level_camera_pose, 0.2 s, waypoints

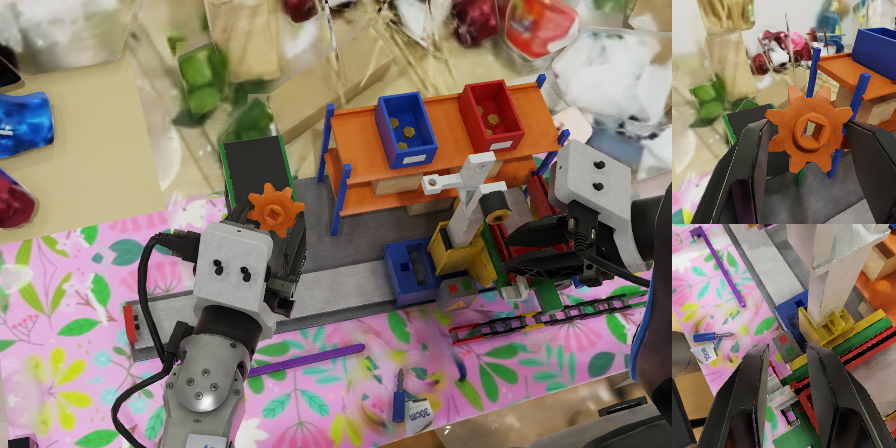R 210 580 272, -73 67 10, 24 12 96, 21. L 3 584 299, 26 13 96, 96 -6 -26, 42. Camera 715, 9 89 45, 100 -10 0
R552645318427567510524512596021 L501646325526513596596494474042

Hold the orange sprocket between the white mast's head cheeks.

R551644315423563511527516595022 L504645322531509595595498469023
